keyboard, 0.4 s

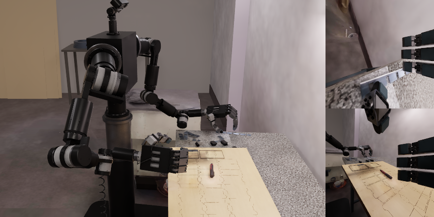R 51 642 1279, 28 24 93, -71 -60 37, 54, tips -112 -60 135, -116 -121 136, -92 -140 136, -68 -159 129. L 410 854 1941, 24 97 7, 89 -25 37, 71, tips -108 62 134, -129 138 137, -103 157 138, -79 176 130. Base. Camera 875, 0 34 94, 100 0 0

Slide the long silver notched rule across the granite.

R> x1 L> d36 f1 s19 i1 thumb 3 1 -1 B 0 0 0.2
